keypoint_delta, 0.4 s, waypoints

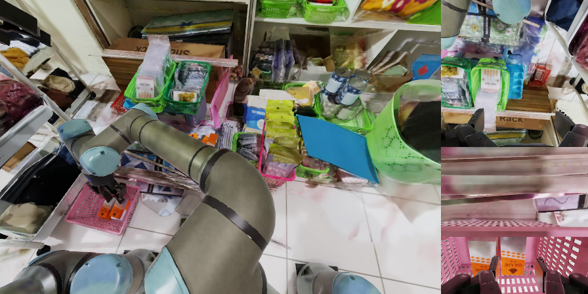R -417 667 178, -2 93 -38, 98 -5 -18, 47. L -415 199 392, 3 84 55, -100 0 6, 87. Camera 750, -3 86 52, 100 3 0

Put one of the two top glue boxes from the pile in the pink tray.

R508448500496500504505499501 L500500500496500500504501499
